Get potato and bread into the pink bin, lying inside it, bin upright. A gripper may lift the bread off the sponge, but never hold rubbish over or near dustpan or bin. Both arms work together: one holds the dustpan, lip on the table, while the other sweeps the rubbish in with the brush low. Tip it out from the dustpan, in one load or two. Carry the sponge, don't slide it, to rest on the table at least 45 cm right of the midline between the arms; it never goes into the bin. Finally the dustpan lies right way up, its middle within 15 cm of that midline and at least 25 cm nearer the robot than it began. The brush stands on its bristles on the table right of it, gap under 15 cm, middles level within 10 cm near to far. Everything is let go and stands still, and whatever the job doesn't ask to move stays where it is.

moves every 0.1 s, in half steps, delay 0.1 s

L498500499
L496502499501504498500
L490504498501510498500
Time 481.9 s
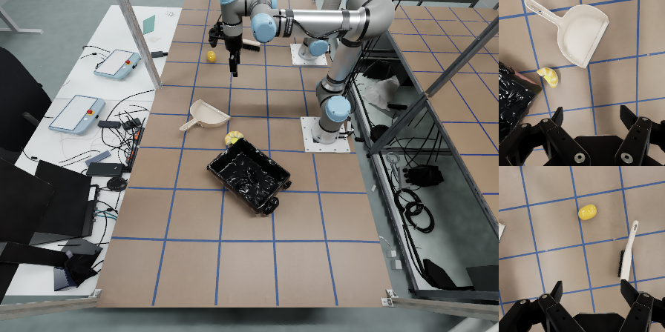C561 R492661595493600503514498599088 L493663467508600503509496600087

L481506496504516498500
L472508495505522496500
L463512493508530496500
L454516492509536494500
L446520489512542494500
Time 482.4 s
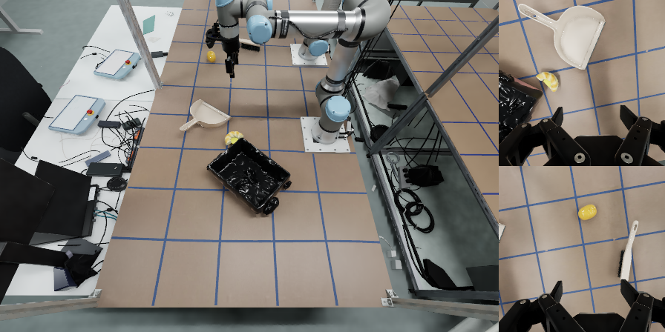C561 R492661595493600503514498599088 L490664466509599504518494598087

L439524486515548493500
L433530484517554493500
L427534483519558494500
L422540479522562493500
L417544478523566495500
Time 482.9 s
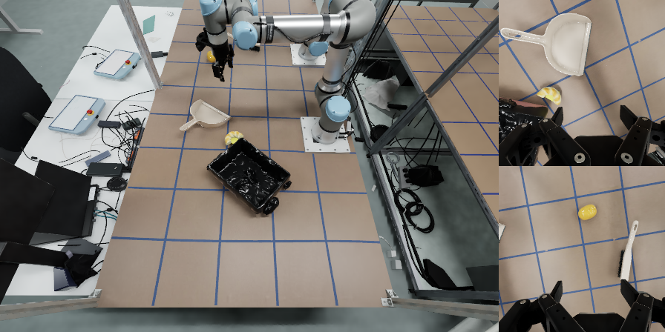C561 R492661595493600503514498599088 L481668464515599508542486590087

L415550474525568496500
L412556472528572498500
L410562471530572499500
L410566468533574501500
L408572467535574503500
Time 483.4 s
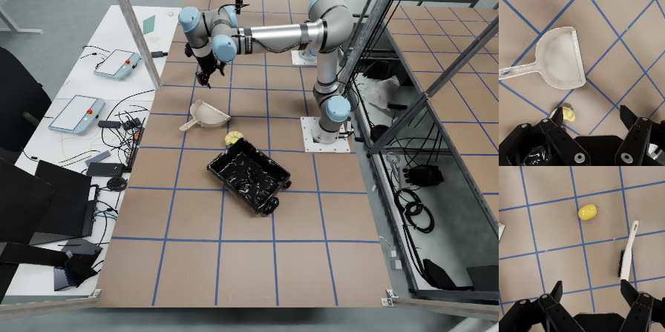C561 R492661595493600503514498599088 L469676461521597515570474567087

L409576465537574504500
L411580464538574505500
L413584463540574509500
L417586461542572510500
L422590462542570513500
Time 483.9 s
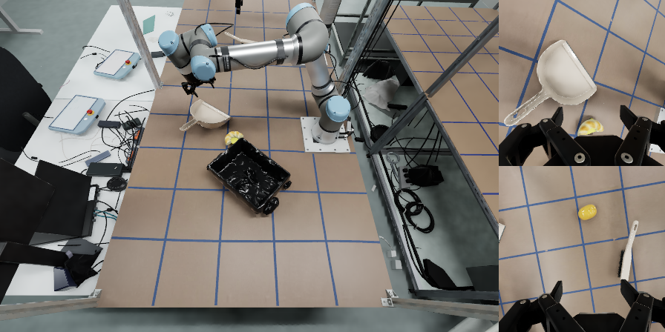C561 R492661595493600503514498599088 L455687455527593524590467530087

L426592463541568514500
L431592463543566516500
L435592464542562517500
L439590465542558517500
L444588465539554518500
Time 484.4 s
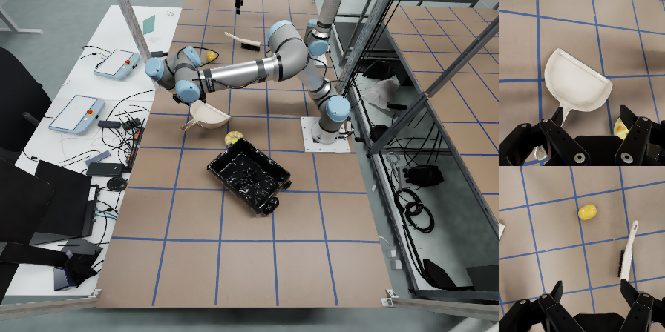C561 R492661595493600503514498599088 L444701450530589534595471490087

L450586467538552519500
L456582469535548520500
L462576471533544519500
L465570473532538517500
L470564476527534517500
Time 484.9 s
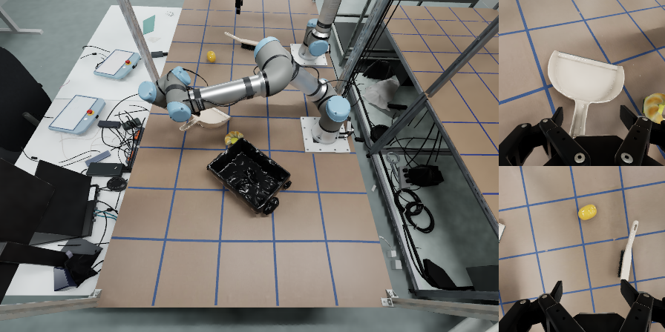C561 R492661595493600503514498599088 L437713445532585542591485460087

L475556480524528515500
L480546483521524512500
L485536487516518509500
L490526490511512508500
L493518493507508505500
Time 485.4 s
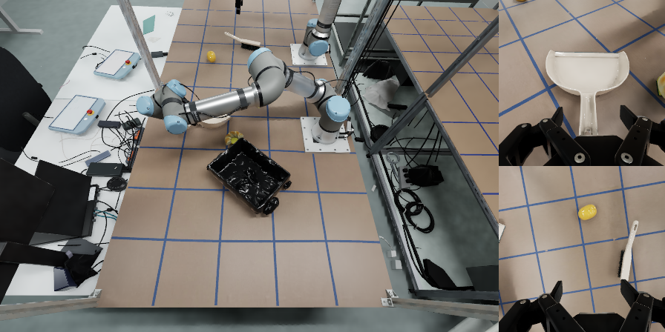C561 R492661595493600503514498599088 L433721442533582548584497447087

L495510497505504503500
L497506498
hold
hold
hold
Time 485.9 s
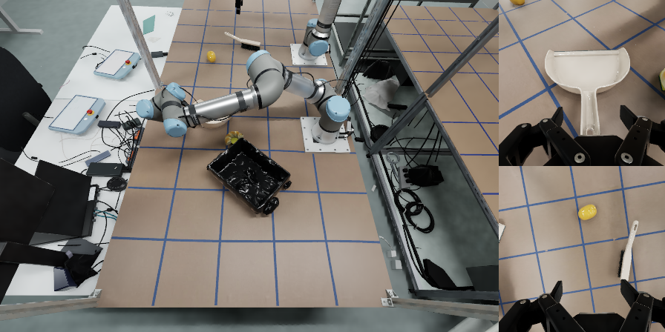C561 R492661595493600503514498599088 L433723441533581549583500444087

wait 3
L506518512
L519554533
L528572544
L524560542
L520540531
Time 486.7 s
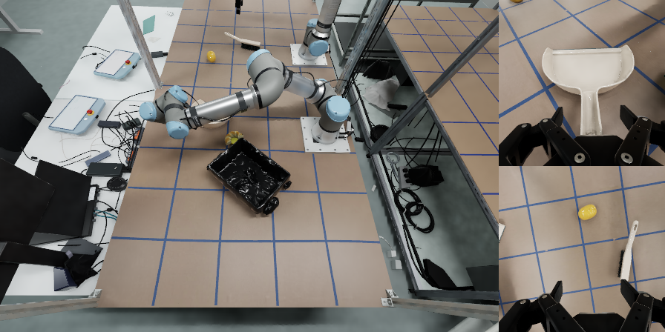C561 R492661595493600503514498599088 L434728444533581549583500444087

L513522519
L507508510
L504502505
L502498504
L500496503
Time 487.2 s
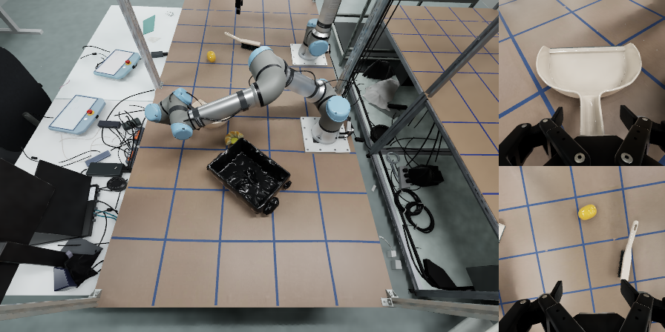C561 R492661595493600503514498599088 L436733446533581549583500444087

L500496503
hold
hold
hold
hold
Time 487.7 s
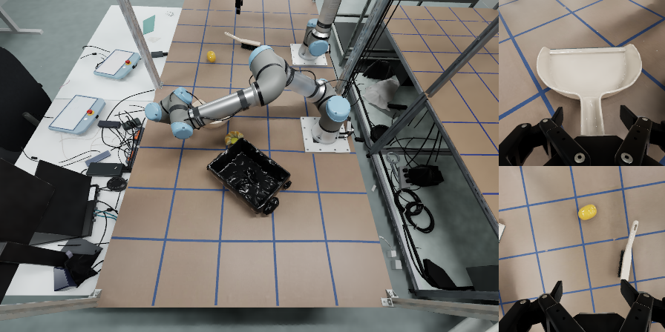C561 R492661595493600503514498599088 L436732447533581549583500444087

hold
L500500497500500500460
L500500497500500500460
L498500499500500500460
L498500499
L500500500500500500460
